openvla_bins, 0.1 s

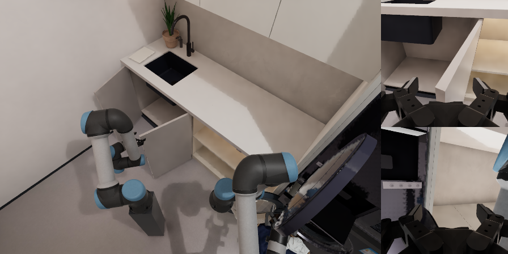R 450 400 1027, 38 -81 45, -91 -23 36, 85. L -372 67 1573, 51 -35 79, 82 46 -33, 85. Camera 2114, 0 -59 -81

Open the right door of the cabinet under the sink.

128 128 128 128 128 128 255 129 129 130 128 128 128 255
